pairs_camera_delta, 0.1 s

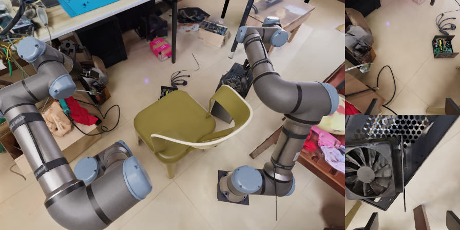R 503 -247 1101, -1 75 66, 100 0 1, 88. L -394 -179 833, 10 6 99, 98 14 -11, 87. Camera 1225, 1 -52 -85

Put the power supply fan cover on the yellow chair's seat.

R: position x=-3 y=+0 z=+5 rotation rx=-0.5 ry=+0.0 rz=-0.2
